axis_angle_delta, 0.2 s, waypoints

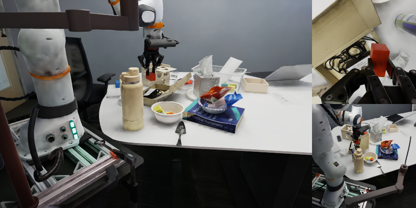R 483 26 183, 1 8 -100, -94 35 2, 29. Camera -233 -663 442, 68 62 -40, 67 -74 0

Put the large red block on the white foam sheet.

position: -0.5 3.8 -1.1; rotation: 0.25 -0.23 -0.94 3.1; gripper: 0.0
